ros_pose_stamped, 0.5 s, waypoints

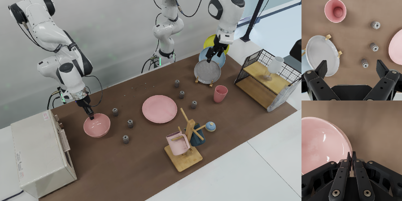R 406 -364 102, 25 5 -97, -96 -14 -25, 6. L 528 376 319, -8 -6 -100, 14 -99 5, 87. Camera 1169 -395 1100, -55 31 -78, 49 87 0
right_pose: {position: {x: 0.4064, y: -0.3642, z: 0.1024}, orientation: {x: -0.751, y: 0.648, z: -0.078, w: 0.101}}
right_gripper: {position: 0.0059}
left_pose: {position: {x: 0.5279, y: 0.3762, z: 0.3194}, orientation: {x: 0.996, y: 0.070, z: -0.040, w: 0.026}}
left_gripper: {position: 0.0870}

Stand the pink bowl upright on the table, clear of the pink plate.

right_pose: {position: {x: 0.4107, y: -0.3683, z: 0.0716}, orientation: {x: -0.739, y: 0.661, z: -0.089, w: 0.097}}
right_gripper: {position: 0.0001}
left_gripper: {position: 0.0876}
